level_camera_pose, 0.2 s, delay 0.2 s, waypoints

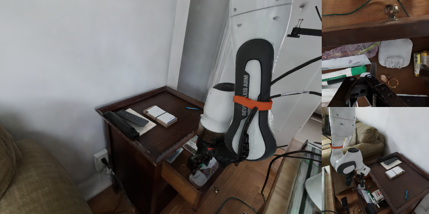R 192 495 389, 1 100 1, -81 1 -59, 70. Camera 451, 4 52 86, 100 -9 0
R548624347501600501419501441070

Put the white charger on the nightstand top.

R548630347500600500421500439070
